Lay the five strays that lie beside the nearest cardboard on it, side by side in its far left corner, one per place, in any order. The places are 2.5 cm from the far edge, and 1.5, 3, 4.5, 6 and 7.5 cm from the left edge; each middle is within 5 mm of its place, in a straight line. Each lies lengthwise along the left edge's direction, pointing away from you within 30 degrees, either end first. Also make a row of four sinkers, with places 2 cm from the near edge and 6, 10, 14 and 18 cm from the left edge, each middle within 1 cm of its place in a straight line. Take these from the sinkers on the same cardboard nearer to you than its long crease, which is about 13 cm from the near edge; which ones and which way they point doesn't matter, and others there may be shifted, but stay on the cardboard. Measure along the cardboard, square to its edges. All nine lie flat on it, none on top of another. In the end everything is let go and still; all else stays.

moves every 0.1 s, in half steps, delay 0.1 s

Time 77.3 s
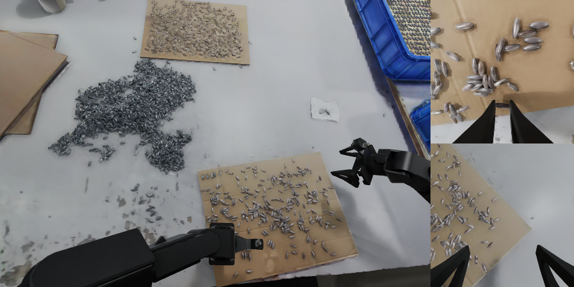C566 R611679316448579532552499585079e689630244 L522699257511599503498503400017e452611243

L585474462496508496490
L583480453494508496490
L579488455496506496490e542548527
L577492455496504496490e545554523
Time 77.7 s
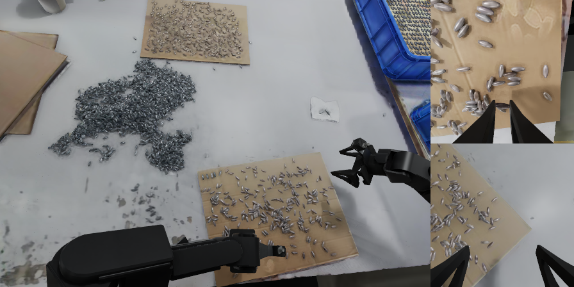C566 R611679316448579532552499585079e689630244 L536696252510599503497503400017e459616249

L577496455496504496490
L550494469496506496490
L544496477498506496490
L537500480
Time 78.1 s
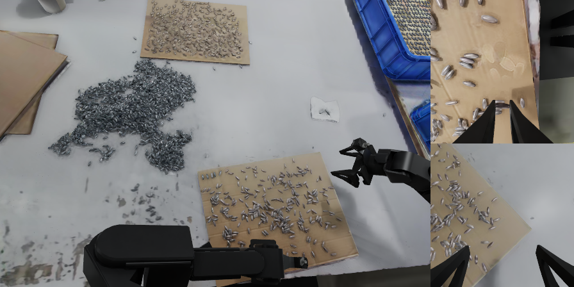C566 R611679316448579532552499585079e689630244 L547696246511599501496501400017e468624254

L546502473
L528508474498506498490
L503516482e511500509
L493518484e506494506
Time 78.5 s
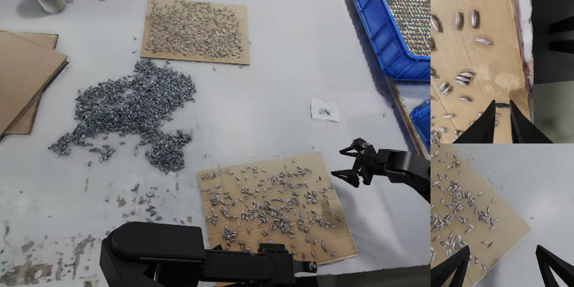C566 R611679316448579532552499585079e689630244 L553697243512599501496501400017e472628255

L491512489
L498506498
L496508498
L494514494
